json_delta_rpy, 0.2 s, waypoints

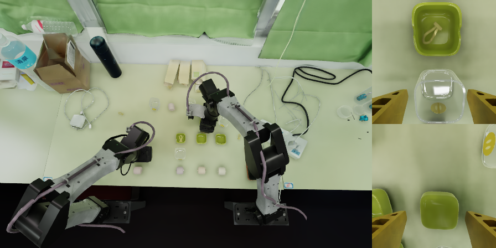R 382 -99 31, 1 19 -98, 99 -15 -2, 66. L 232 186 32, 19 0 -98, -1 -100 0, 66. Camera 70 -26 903, 32 1 -95, 1 -100 -1

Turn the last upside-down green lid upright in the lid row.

{"right": {"position": {"x": 4.0, "y": 2.0, "z": -14.0}, "rotation": {"roll": 0.5, "pitch": -0.9, "yaw": -0.4}}, "left": {"position": {"x": 15.1, "y": -4.8, "z": 35.0}, "rotation": {"roll": -0.1, "pitch": -0.3, "yaw": 0.3}}}
